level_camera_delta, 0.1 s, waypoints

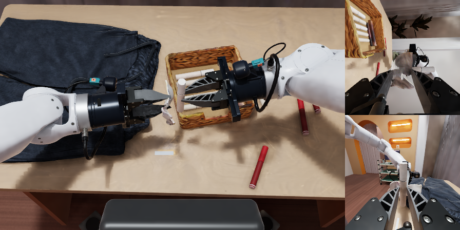R 20 637 395, -99 11 -13, -14 0 99, 14. L -21 668 392, 99 6 14, 6 -100 0, 38. Camera 851, -1 88 48, 100 1 0

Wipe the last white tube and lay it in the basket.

R500500500501500500486 L504518498499500498462
